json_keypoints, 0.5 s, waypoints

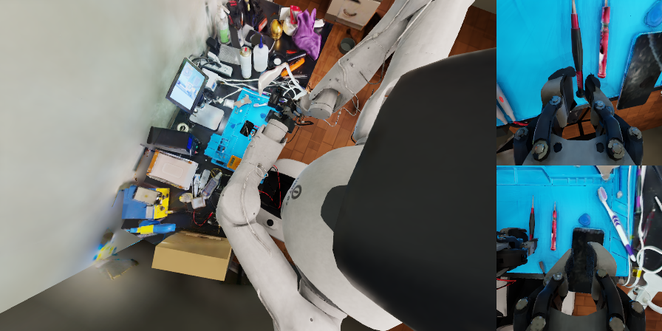R 263 -331 117, 58 5 -81, 9 -100 0, 17. L 265 -221 37, 14 -21 -97, -6 -98 21, 12. Camera 236 33 895, 5 -10 -99, -90 -44 0
{"right": {"points": [193.3, -337.8, 214.8, 261.5, -313.0, 117.5, 264.7, -349.5, 117.4]}, "left": {"points": [248.4, -195.6, 152.9, 263.9, -236.9, 40.2, 265.7, -205.8, 33.5]}}

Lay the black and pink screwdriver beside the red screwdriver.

{"right": {"points": [193.3, -337.9, 214.9, 261.5, -313.0, 117.5, 264.7, -350.0, 117.4]}, "left": {"points": [248.7, -198.4, 139.0, 264.0, -233.9, 24.9, 265.0, -214.4, 20.7]}}
